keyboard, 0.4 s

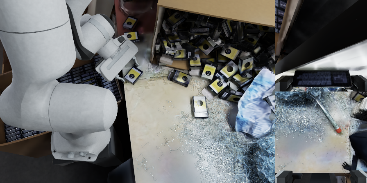R 194 458 -173, -4 100 -1, 14 -1 -99, 78. L -35 732 424, 66 57 -49, 59 0 80, 78. Camera 749, 0 91 41, 100 0 0

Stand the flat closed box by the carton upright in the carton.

L> r11 k1 q1 j1 x9
